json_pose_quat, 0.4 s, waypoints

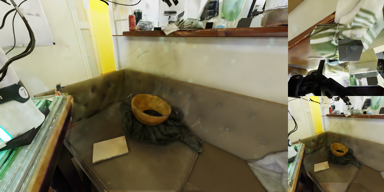R 771 373 756, 71 -5 -70, 13 99 6, 88. Camera 285 -410 609, 29 83 -48, 94 -34 -2
{"arm": {"position": [0.771, 0.373, 0.756], "rotation": [0.387, 0.071, 0.919, 0.001], "gripper": 0.088}}

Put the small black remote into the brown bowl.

{"arm": {"position": [0.817, 0.379, 0.713], "rotation": [0.432, 0.063, 0.898, -0.051]}}
